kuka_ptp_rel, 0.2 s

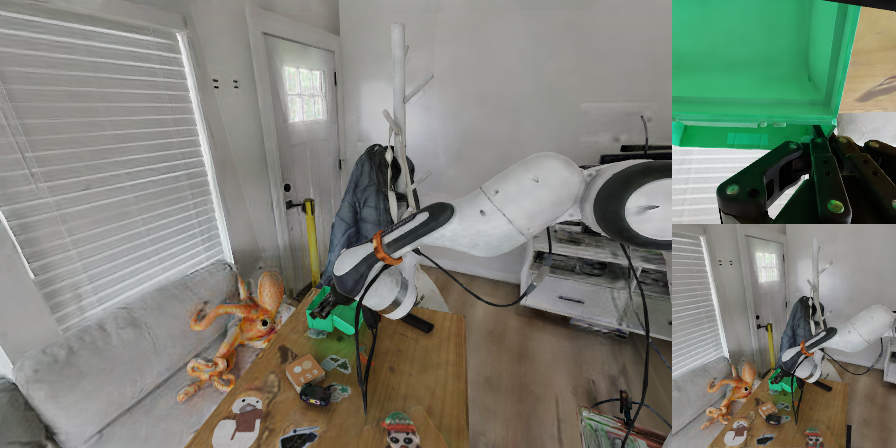R joints -29 19 34 -118 55 181 -66, 729 -23 66, 69 14 -71, -17 98 3, 3. Camera 323 489 578, 49 -79 -36, -86 -51 -6

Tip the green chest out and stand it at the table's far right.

PTP_REL {A1 -0.53, A2 0.73, A3 0.51, A4 0.20, A5 -0.11, A6 0.07, A7 -0.49}
GRIP(0.2)
